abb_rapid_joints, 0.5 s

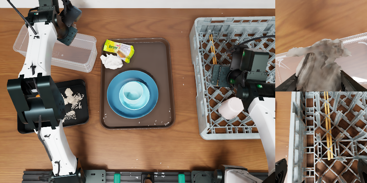R joints -3 78 55 -29 -2 -1, 365 -267 175, 62 0 -78, -2 -100 -1, 85. L joints 6 126 113 -52 1 36, 528 314 149, 43 6 -90, -44 -86 -27, 42. Camera 28 34 907, 33 1 -94, 1 -100 -1
T_ROB_R: MoveAbsJ [-2.6,77.6,55.3,-28.7,-1.8,-1.2], vmax, fine, tool0;
T_ROB_R: g_MoveTo 84.6;
T_ROB_L: MoveAbsJ [5.7,125.8,112.9,-51.9,1.0,35.7], vmax, fine, tool0;
T_ROB_L: g_MoveTo 42.3;

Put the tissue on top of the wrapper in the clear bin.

T_ROB_R: MoveAbsJ [-1.5,67.5,50.8,-28.8,-0.2,0.4], vmax, fine, tool0;
T_ROB_R: g_MoveTo 91.5;
T_ROB_L: MoveAbsJ [15.9,132.5,119.6,-51.0,0.1,28.9], vmax, fine, tool0;
T_ROB_L: g_MoveTo 0.0;
